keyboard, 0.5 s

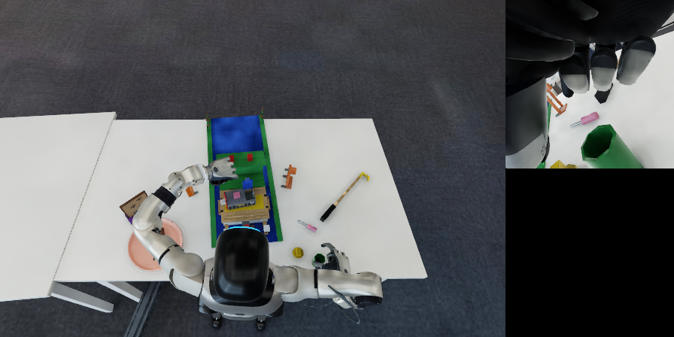R 245 1027 284, -59 71 38, -46 9 -88, 52, tips -17 -65 127, -16 -131 125, -1 -83 78, 13 -85 73, 29 -88 66. L -65 923 506, 21 98 -4, 89 -17 43, 0, tips 24 85 127, 20 97 126, 19 80 82, 32 83 74, 44 86 63. Camera 1119, 2 86 51, 100 -2 0

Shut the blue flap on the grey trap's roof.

R> a40 f22 w24 k9 q20 l24 z4 L> d52 f36 w41 i16 e13 j13
